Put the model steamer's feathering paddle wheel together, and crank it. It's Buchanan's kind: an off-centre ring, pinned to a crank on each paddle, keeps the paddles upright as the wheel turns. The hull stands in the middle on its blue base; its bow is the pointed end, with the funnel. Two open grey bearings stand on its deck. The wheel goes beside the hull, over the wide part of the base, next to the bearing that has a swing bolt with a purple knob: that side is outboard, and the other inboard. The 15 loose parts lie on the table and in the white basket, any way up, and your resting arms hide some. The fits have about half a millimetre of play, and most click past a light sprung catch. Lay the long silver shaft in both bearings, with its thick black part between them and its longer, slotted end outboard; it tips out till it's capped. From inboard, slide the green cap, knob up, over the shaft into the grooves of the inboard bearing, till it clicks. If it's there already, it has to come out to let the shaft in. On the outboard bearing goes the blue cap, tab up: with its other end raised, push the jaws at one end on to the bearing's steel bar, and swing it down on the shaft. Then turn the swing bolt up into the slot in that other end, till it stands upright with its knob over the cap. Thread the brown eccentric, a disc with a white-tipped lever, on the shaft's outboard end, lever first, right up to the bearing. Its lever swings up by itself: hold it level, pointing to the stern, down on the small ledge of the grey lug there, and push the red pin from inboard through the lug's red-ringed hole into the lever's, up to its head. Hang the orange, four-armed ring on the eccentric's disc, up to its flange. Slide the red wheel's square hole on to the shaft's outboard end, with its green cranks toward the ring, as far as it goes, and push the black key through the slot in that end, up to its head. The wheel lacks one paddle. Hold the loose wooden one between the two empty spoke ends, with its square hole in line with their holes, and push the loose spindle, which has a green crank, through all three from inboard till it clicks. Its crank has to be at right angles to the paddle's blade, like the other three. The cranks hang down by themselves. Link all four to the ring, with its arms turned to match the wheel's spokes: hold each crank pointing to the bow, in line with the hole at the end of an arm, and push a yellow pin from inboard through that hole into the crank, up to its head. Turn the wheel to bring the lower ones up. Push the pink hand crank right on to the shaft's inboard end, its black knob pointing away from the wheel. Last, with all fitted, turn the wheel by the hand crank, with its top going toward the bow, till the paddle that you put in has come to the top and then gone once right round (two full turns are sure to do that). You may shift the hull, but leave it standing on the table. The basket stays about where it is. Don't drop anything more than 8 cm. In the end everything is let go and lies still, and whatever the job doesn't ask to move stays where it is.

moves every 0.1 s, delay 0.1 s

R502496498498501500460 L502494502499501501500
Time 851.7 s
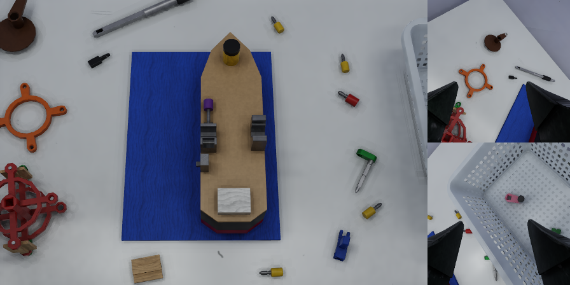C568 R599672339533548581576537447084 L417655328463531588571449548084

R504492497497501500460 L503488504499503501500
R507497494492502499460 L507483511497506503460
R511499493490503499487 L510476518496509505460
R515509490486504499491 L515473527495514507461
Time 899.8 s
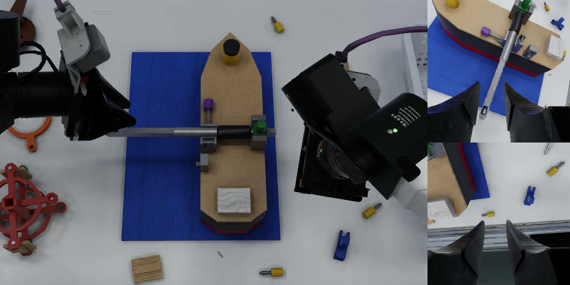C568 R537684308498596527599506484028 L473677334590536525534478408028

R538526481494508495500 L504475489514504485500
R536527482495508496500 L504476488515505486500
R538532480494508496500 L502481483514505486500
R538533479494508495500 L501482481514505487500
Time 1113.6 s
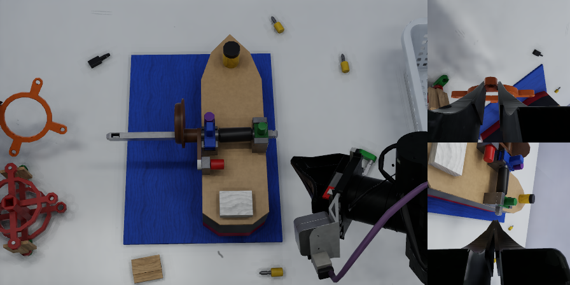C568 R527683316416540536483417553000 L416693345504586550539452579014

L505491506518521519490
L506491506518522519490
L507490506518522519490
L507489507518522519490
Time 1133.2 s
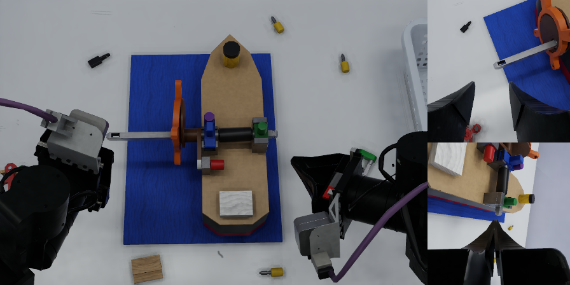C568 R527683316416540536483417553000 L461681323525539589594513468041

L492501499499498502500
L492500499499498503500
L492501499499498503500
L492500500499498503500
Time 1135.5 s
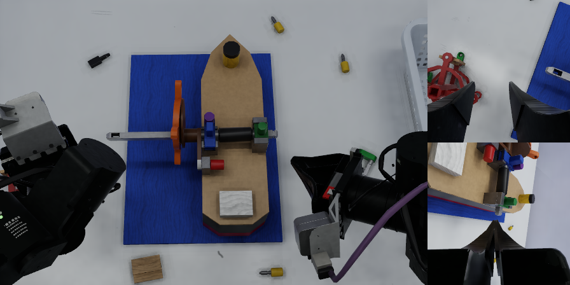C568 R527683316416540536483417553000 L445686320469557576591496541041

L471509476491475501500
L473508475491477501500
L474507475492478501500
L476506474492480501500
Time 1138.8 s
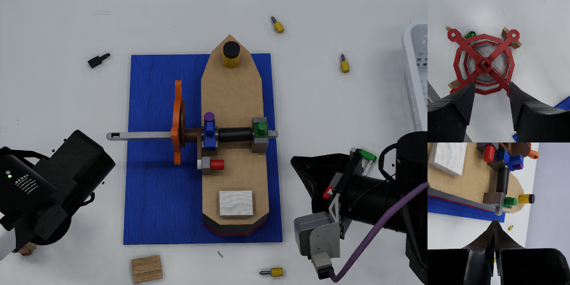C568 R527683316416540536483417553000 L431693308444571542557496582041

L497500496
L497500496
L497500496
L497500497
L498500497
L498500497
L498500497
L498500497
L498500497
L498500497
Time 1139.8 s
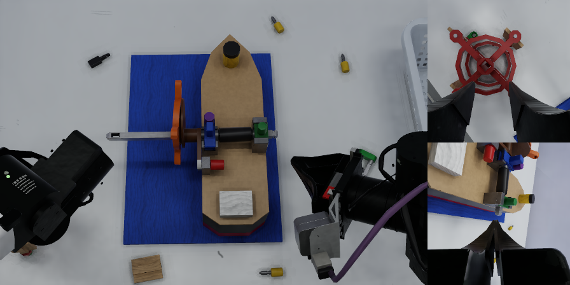C568 R527683316416540536483417553000 L431693308443571542557497582041

L498500498
hold
hold
hold
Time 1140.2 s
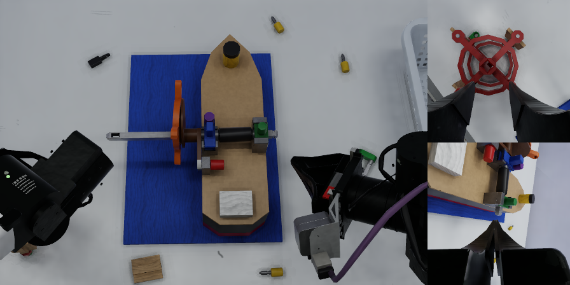C568 R527683316416540536483417553000 L430693307443571541557498582041

L496504501499500501500
L493507503
L491510504498500502500
L493509506
L496508508
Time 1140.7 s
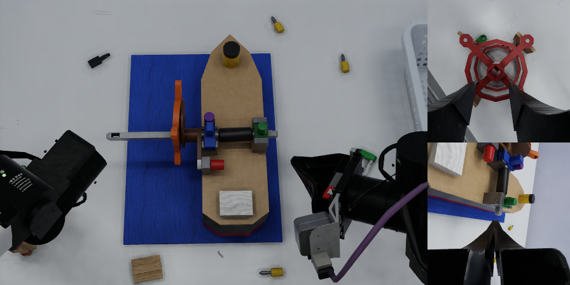C568 R527683316416540536483417553000 L427695306441571538556503583041

L499505508
L498505508
L498504508502500500500
L496506508
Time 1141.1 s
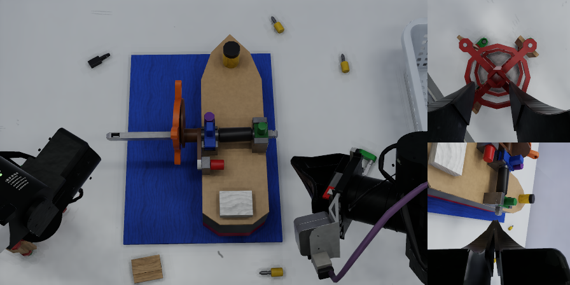C568 R527683316416540536483417553000 L425697307441571537556504582041

L497505507
L499504507
L501502507
L501501506
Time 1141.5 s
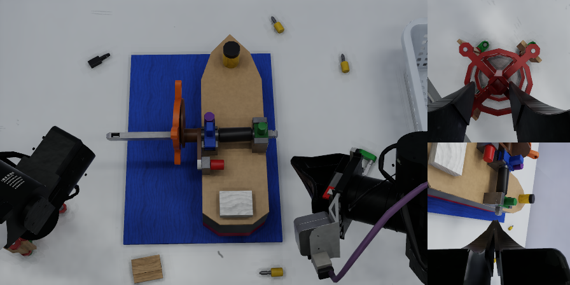C568 R527683316416540536483417553000 L424698307440571537556504583041

L501501505
L501501505
L502500505
L502500505
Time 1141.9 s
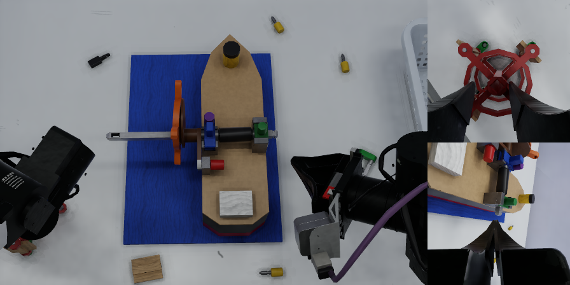C568 R527683316416540536483417553000 L424699308440571537556504583041

L502500505
L502500505
L502500505
L501500505
L501500504
L501500503
L500500502
hold
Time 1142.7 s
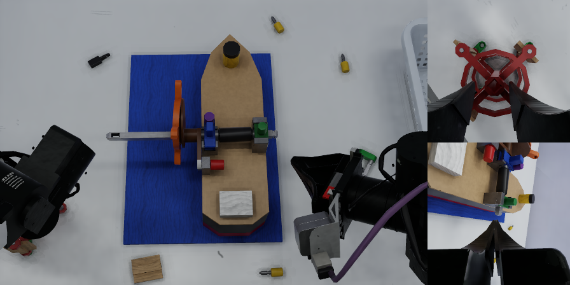C568 R527683316416540536483417553000 L424699308441571538556503583041

hold
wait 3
L500500501500500501460
L500500501500500501460
L499500501500500501471
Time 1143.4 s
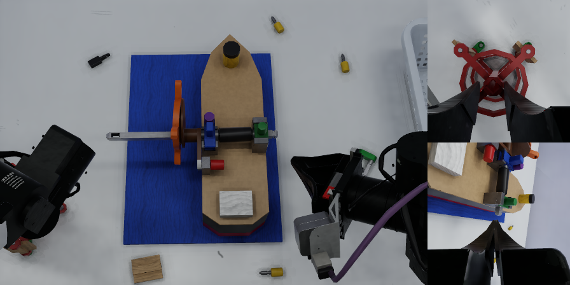C568 R527683316416540536483417553000 L425699309441571539556502583025

L499500499499500501479
L499500499499500501479
L499500499499500501479
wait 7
L501493501
L501485501
L501478501
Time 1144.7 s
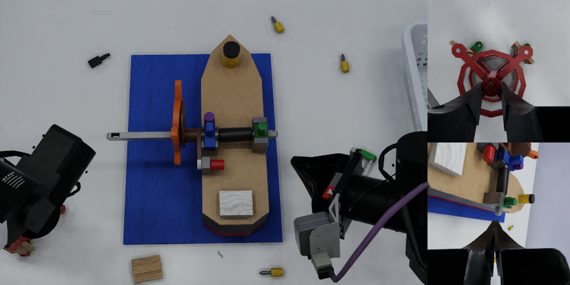C568 R527683316416540536483417553000 L425698309441571538556502583022

L502472501501500499490
L503469504503500497490
L503468504503500496490
L503471505503499494490
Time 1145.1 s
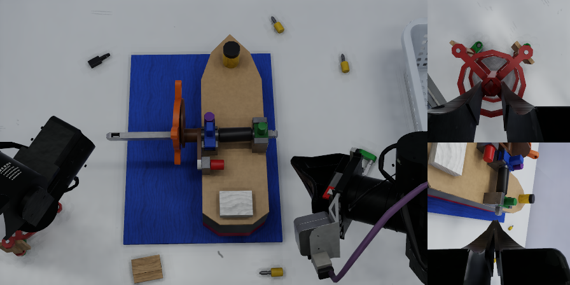C568 R527683316416540536483417553000 L425694309440571537556504583022

L504473506502499493490
L505479508501499489490
L507484510501500487490
L508489515502500481490
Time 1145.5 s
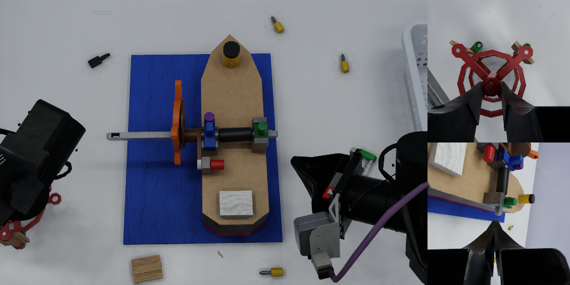C568 R527683316416540536483417553000 L425688310443574536555502584022

L510492519504501477490
L512490521507502473490
L515487524511503470490
L517481523514505468490
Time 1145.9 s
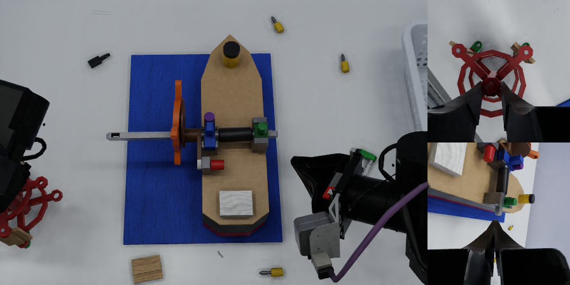C568 R527683316416540536483417553000 L423690312454584529551497586022

L518478521515505468490
L520477518515506468490
L522477515515506469490
L524477514514507469490
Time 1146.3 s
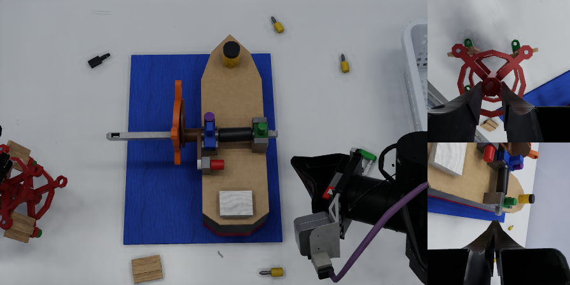C568 R527683316416540536483417553000 L424688313477591533545480587022

L525478513514507470490
L526480515512507470490
L526481516512507470490
L525483519512508469490
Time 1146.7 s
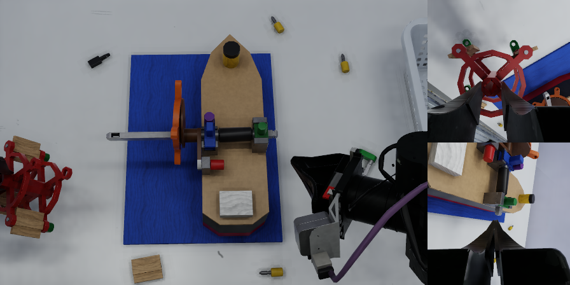C568 R527683316416540536483417553000 L426686314499593536537467587022

L524485522512508468490
L523487526512508468490
L522488528513508468490
L520489529514508469490
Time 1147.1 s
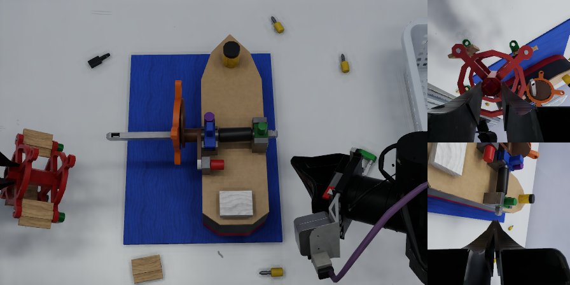C568 R527683316416540536483417553000 L429686317522590537528458586022

L517490529515508470490
L514490529516507472490
L512490528517506473490
L511490527518506474490
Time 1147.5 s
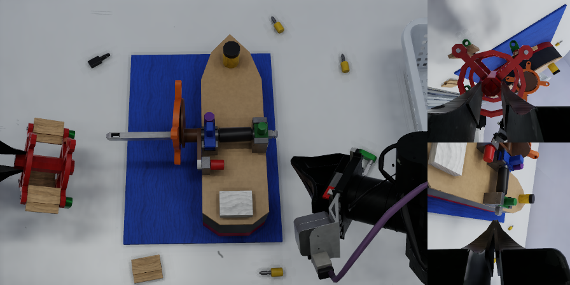C568 R527683316416540536483417553000 L430691323544582538518451585022

L510490525518505475490
L510489523518505477490
L509489521518504478490
L509488519517504479490
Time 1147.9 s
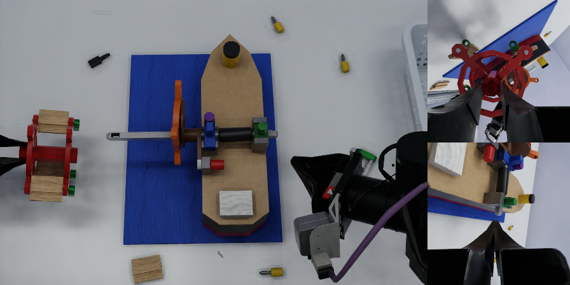C568 R527683316416540536483417553000 L430695328556572541510445583022

L509487518517503480490
L512486515516504482490
L514487512515504485490
L516485509513504487490
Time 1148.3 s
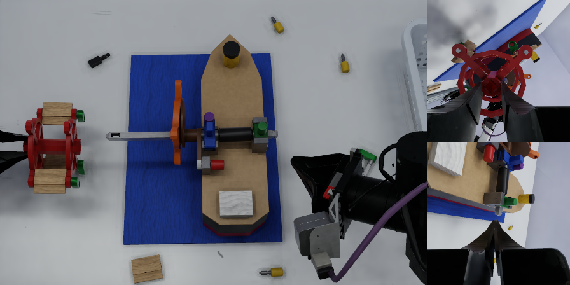C568 R527683316416540536483417553000 L431698331563564544505440580022

L517483508512503488490
L518481507511503489490
L519478507509503489490
L519477507509502489490
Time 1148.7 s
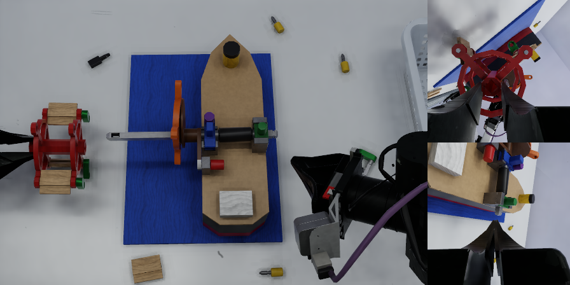C568 R527683316416540536483417553000 L433700331564562546504438578022

L518475506509502490490
L517476505509502490490
L514475505509502491490
L512474505509502491490
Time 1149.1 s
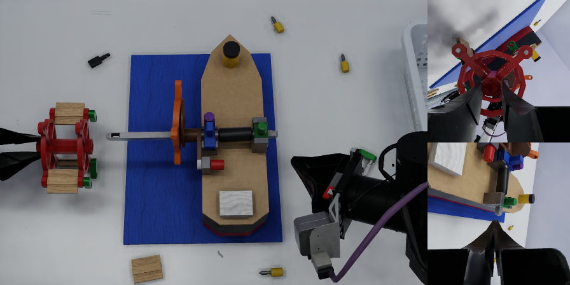C568 R527683316416540536483417553000 L435700332565561546503438578022

L511474504509502491490
L510474504509503492490
L510474503509503492490
L510474504509503492490
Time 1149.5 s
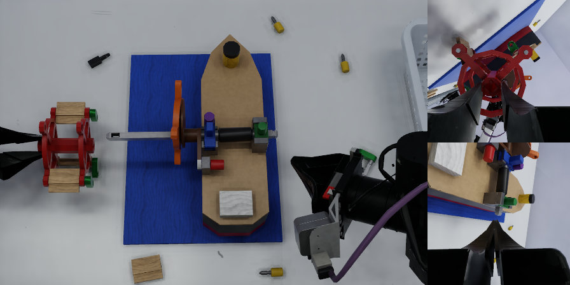C568 R527683316416540536483417553000 L435700332565561546502438578022

L510474504509503492490
L510474504509503492490
L510474504509503492490
L510474503509503492490
L510475503509503492490
L509478503508503492490
L508482502506503492490
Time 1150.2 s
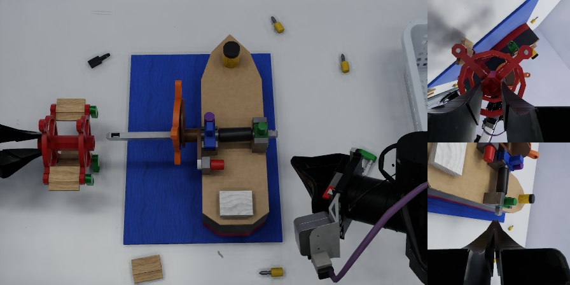C568 R527683316416540536483417553000 L435698332565559548503435576022

L508484502505503492490
L508484502505502492490
L508485501505502492490
L508485501505502493490
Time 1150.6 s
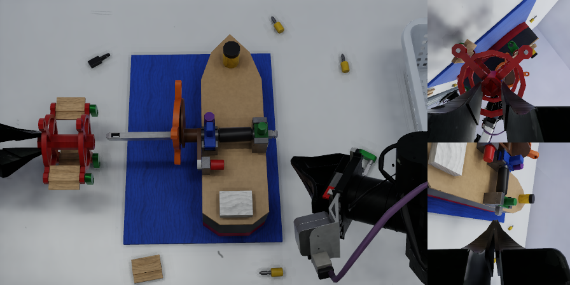C568 R527683316416540536483417553000 L435698332566559548502435576022

L508485501505503493490
L508485501505503493490
L508485500505503493490
L508485500505503493490
L508485500505503493490
L508485500505503493490
L508485500505503493490
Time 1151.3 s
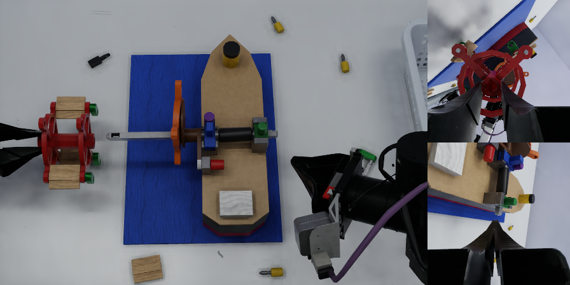C568 R527683316416540536483417553000 L436698333566558548502435576022

L507486500505503493490
L506488501504502494490
L504492501503501496490
L502494501502501497490
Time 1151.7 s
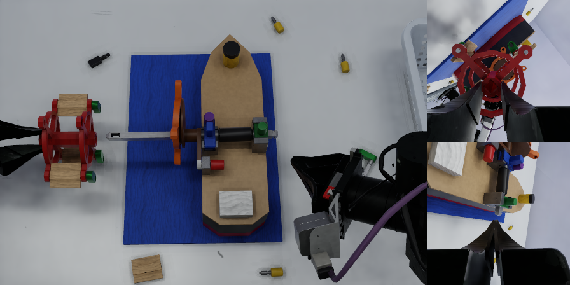C568 R527683316416540536483417553000 L437695333569554548501433574022

L502495500501501497490
L502496500
L502496500
L501496500
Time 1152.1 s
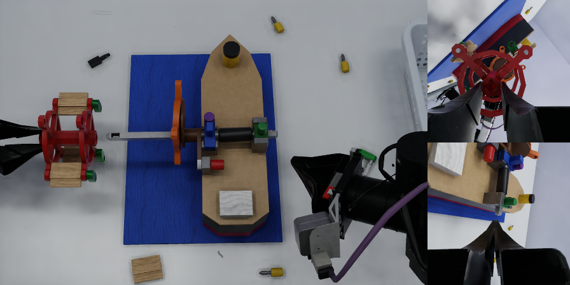C568 R527683316416540536483417553000 L437695333569554548501433574022

L501496500
L501496500
L501497500
L501496500
L501497500
L501498500
L501498500
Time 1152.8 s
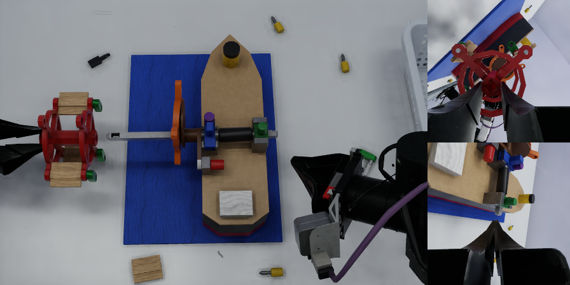C568 R527683316416540536483417553000 L437695333570553548500432574022

L500498500
L502497500502500498490
L504495500503500498490
L505496500503500498490
L507496500503500498490
L508497500503500498490
L508498500
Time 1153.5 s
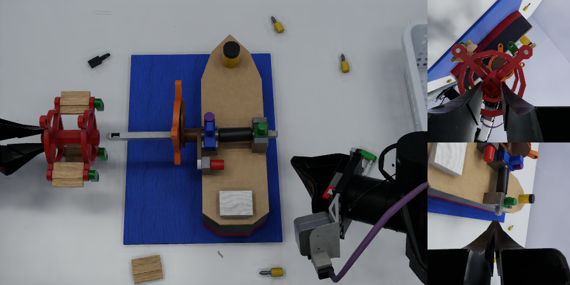C568 R527683316416540536483417553000 L438694333570552549500431572022

L507498501
L505498502
L503498502
L502499501
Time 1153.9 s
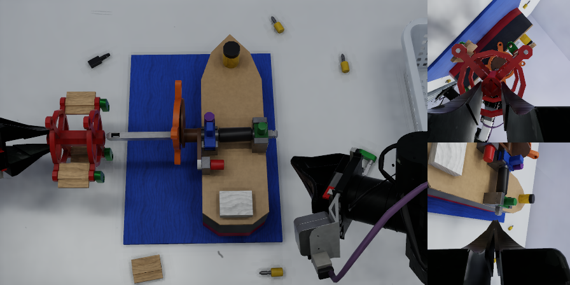C568 R527683316416540536483417553000 L440694332570551550500430572022

hold
hold
hold
hold
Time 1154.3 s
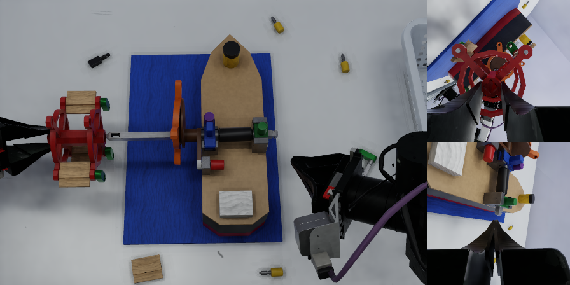C568 R527683316416540536483417553000 L441694333570550550499430572022

L503499500
L505498501
L506498501
L506498501
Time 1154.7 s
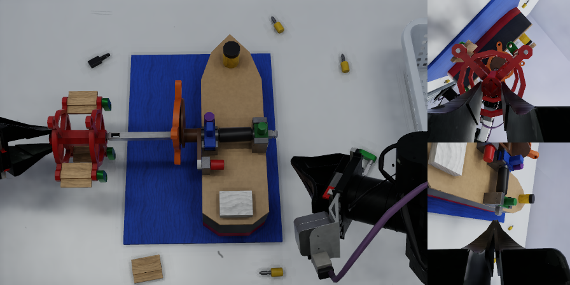C568 R527683316416540536483417553000 L442694332571550550499430571022

L505499501
L505500501
L504500502
L504500502
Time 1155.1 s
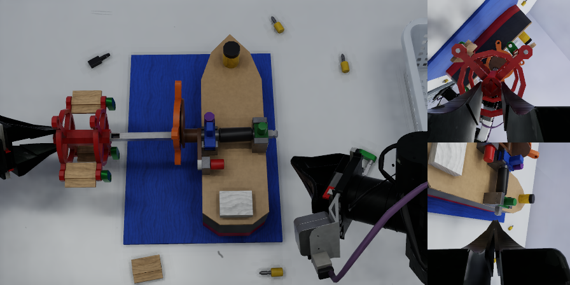C568 R527683316416540536483417553000 L443693332571549550498430571022

L502500502
hold
L499501502
L499501502
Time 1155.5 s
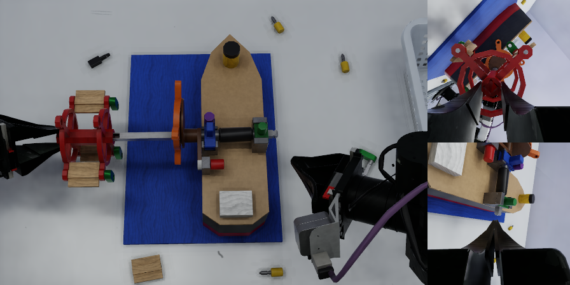C568 R527683316416540536483417553000 L444693332571549550498430571022

L499501502
L499501502
L499501502
L498501502
L498501502
L498501501
L499501501
L499501501
L499501501
L504501502
L510501502
L515501502
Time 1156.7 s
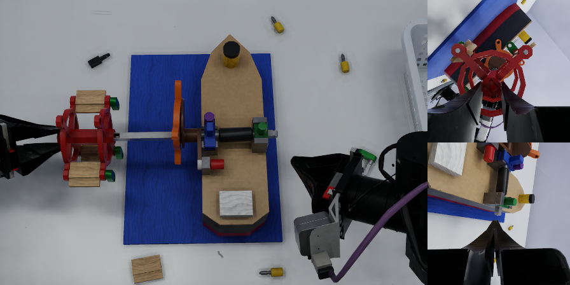C568 R527683316416540536483417553000 L445693332571549550498430571022

L517500503
L518500503501498501490
L519501503
L519501503
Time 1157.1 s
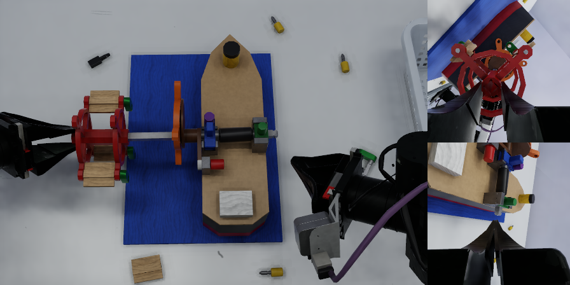C568 R527683316416540536483417553000 L450693333571549551499429571022

L520501503
L520501503
L520501503
L520501503501499500490
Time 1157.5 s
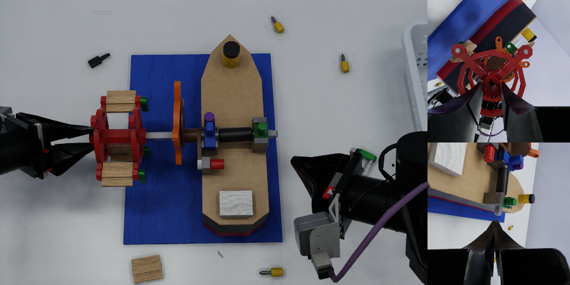C568 R527683316416540536483417553000 L458693333570549551498430571022

L518501503
L514500503
L512500503
L510500503
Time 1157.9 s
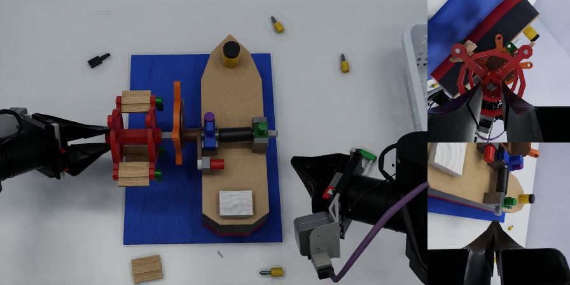C568 R527683316416540536483417553000 L462693333571549551497430571022

L510500503
L510501503
L507501503
L507501503
